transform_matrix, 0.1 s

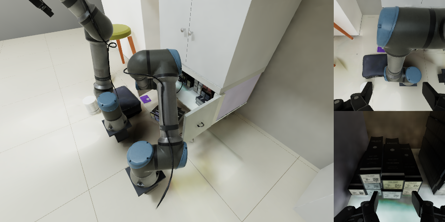R 641 295 239, 83 2 -56, 3 -100 0, 63. L -70 357 790, 50 0 -87, 0 -100 0, 87. Camera -76 -530 938, 39 58 -71, 83 -56 0
right matrix: 0.558 0.030 0.829 0.641 0.017 -1.000 0.024 0.295 0.829 0.001 -0.559 0.239; gripper: 0.063
left matrix: 0.868 0.001 0.496 -0.070 0.000 -1.000 0.001 0.357 0.496 -0.001 -0.868 0.790; gripper: 0.087

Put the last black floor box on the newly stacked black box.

right matrix: 0.545 0.083 0.834 0.588 0.045 -0.997 0.070 0.274 0.837 0.000 -0.547 0.240; gripper: 0.062
left matrix: 0.868 0.001 0.496 -0.071 0.000 -1.000 0.002 0.357 0.496 -0.002 -0.868 0.791
